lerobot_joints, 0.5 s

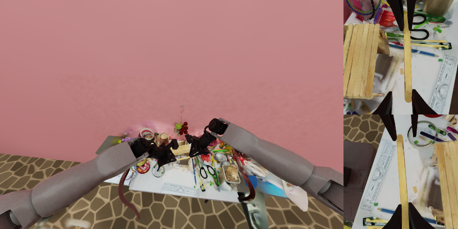R joints -47 -42 62 96 -13 -32 74, 513 -46 165, -24 56 -80, 97 19 -17, 7. L joints 38 53 -61 -112 35 38 31, 494 50 165, 17 -68 -72, -97 -24 0, 21. Torso joints -485. Base. Camera 157 58 755, 76 0 -65, 1 -100 0
{"right_j1.pos": -46.7, "right_j2.pos": -42.3, "right_j3.pos": 61.6, "right_j4.pos": 95.8, "right_j5.pos": -12.7, "right_j6.pos": -32.3, "right_j7.pos": 74.0, "right_grip.pos": 8, "left_j1.pos": 37.7, "left_j2.pos": 53.0, "left_j3.pos": -60.8, "left_j4.pos": -112.0, "left_j5.pos": 35.1, "left_j6.pos": 37.8, "left_j7.pos": 31.2, "left_grip.pos": 24, "t1.pos": -485.0, "forward.pos": 0.0, "left.pos": 0.0, "turn_left.pos": 0.0}

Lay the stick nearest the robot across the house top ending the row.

{"right_j1.pos": -46.7, "right_j2.pos": -42.3, "right_j3.pos": 61.6, "right_j4.pos": 95.8, "right_j5.pos": -12.7, "right_j6.pos": -32.3, "right_j7.pos": 74.0, "right_grip.pos": 5, "left_j1.pos": 38.1, "left_j2.pos": 51.9, "left_j3.pos": -62.9, "left_j4.pos": -111.6, "left_j5.pos": 36.1, "left_j6.pos": 38.0, "left_j7.pos": 29.7, "left_grip.pos": 23, "t1.pos": -485.0, "forward.pos": -0.1, "left.pos": 0.1, "turn_left.pos": 0.0}
